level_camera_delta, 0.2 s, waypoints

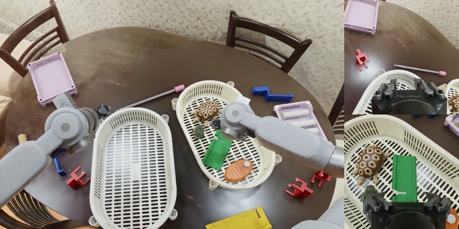R 214 938 499, 10 94 33, 89 6 -45, 95. L -232 778 495, 4 76 65, 83 -38 39, 39. Camera 1026, 0 85 53, 100 0 0

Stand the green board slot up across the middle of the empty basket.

R502523507500500500501 L500500500500500500501
